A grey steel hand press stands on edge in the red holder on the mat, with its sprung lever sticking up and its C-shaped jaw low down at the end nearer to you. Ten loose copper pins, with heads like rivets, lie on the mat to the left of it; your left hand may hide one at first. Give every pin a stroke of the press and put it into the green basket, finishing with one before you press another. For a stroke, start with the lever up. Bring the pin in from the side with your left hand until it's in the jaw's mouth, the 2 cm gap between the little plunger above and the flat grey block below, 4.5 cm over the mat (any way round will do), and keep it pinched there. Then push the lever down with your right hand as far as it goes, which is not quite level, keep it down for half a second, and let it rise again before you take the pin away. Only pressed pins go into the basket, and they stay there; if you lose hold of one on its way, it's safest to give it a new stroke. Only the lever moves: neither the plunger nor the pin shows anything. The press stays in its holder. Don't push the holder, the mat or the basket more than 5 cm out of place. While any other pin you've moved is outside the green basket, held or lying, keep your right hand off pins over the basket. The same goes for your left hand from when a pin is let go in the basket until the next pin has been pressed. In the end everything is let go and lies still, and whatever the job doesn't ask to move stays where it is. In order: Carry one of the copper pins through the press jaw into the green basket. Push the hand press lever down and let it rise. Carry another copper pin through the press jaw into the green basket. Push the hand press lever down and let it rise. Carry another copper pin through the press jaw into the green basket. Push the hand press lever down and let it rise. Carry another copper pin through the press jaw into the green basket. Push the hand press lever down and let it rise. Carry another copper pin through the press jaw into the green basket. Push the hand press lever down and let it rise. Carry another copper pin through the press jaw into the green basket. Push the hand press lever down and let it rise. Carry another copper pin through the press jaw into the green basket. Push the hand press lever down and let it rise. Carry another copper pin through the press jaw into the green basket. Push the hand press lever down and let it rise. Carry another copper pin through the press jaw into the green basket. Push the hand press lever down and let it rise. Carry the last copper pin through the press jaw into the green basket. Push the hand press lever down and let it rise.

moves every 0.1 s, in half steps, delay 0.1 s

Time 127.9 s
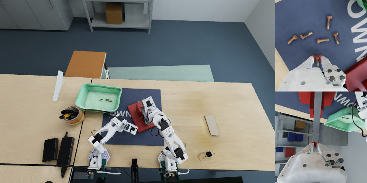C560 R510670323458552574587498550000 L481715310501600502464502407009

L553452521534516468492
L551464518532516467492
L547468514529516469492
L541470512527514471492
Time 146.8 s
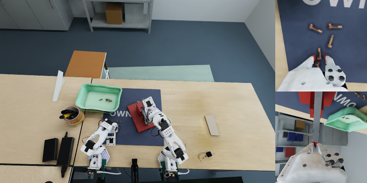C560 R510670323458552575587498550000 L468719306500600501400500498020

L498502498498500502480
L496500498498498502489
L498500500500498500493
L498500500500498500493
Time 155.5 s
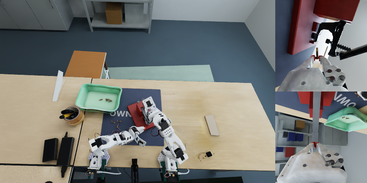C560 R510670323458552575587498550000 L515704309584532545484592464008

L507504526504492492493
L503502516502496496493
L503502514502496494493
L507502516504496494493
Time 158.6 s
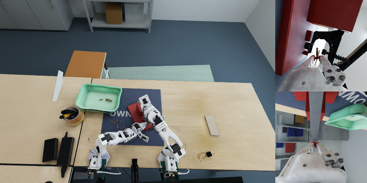C560 R505679333456544578587498550000 L518705316584520551495595470008

R502542504490502494500
R502540504490502494500
R504536502488502493500
R506530500488502493500
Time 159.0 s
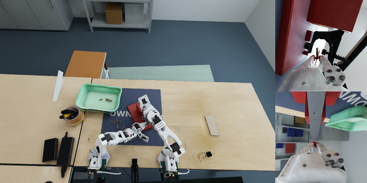C560 R505682334456544578587498550000 L518705316584520551495595470008

R504526498490502494500
R504526498490502494500
R504526498490502494500
R504526498490502494500
R504520498492502496500
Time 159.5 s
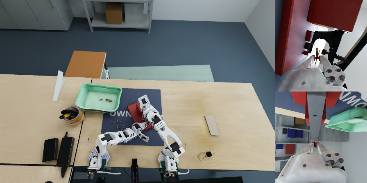C560 R505683334457546578587498549000 L518705316584520551495595470008

R504512500494500496500
R502508500
R502508500
R502506500
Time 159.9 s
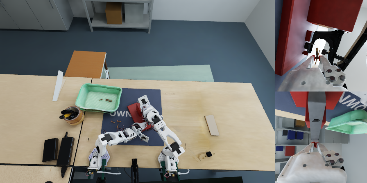C560 R505684334457547577587498549000 L518705316584520551495595470008

R502506500
R502506500
R502504500
R500504500
hold
R504474490500500502500
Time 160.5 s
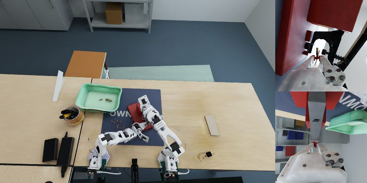C560 R505684334458547577587498549000 L518705316584520551495595470008

R509446480
R507444482
R505430474514498509500
R510418462516496509500
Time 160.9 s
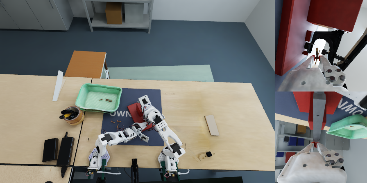C560 R507683331461556573587497548000 L518705316584520551495595470008

R508422468516496509500
R503434472516496509500
R505436472516496511500
R503450482516498511500
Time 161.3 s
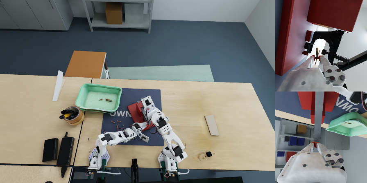C560 R510675325462557573587497548000 L518705316584520551495595470008

R496462492516496511500
R494466496516496509500 L480496495498498500493
R496466496516498509500 L460492490498496502493
R494466494516498511500 L442488499492488508493
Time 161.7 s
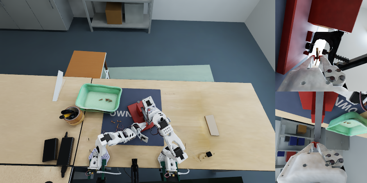C560 R511674324462557573587497548000 L517705316584521551495595469008

R494468494514498511500 L433484511485480511493
R496474496512498507500 L458490508488486507493
R498482500508498504500 L465482518492484504493
R498488498506498502500 L454476534488476507493
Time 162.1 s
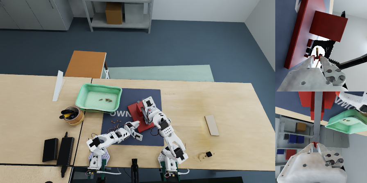C560 R511672323460555574587497549000 L507702317577528557494593463008

R500494500 L463474530492480504493
L464478532492478502493
L456476544490472504493
L466478534494480502493
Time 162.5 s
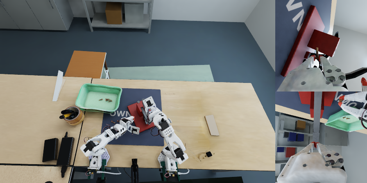C560 R511670323459552575587498549000 L497699325563539567495588453008

L466484534492480502493
L454488544486472503493
L466488532492480502493
L467492530492480502493
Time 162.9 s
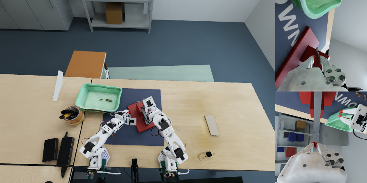C560 R511670323459552575587498549000 L489696333550544574502585448008

L454498542486474503493
L462498534488478501493
L464500532488480501493
L454502542486474501493
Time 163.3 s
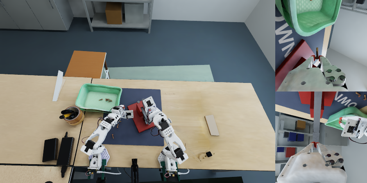C560 R511670323459552575587498549000 L481695340538550578509582443008

L460502534488478501493
L462504534488480501493
L454508544486476499493
L458508538486478499493
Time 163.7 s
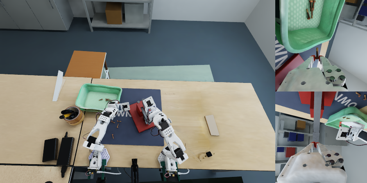C560 R511670323459552575587498549000 L472695348524557578518577439008

L464518536486482499493
L460528542486480499493
L458534542484480499493
L470544537482484497493
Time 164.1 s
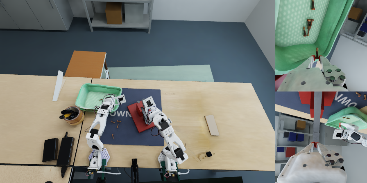C560 R511670323459552575587498549000 L464699356514564576526572435008

L478556533482486497493
L485546521484490497493
L491534512484492497493
L498532510480492497493
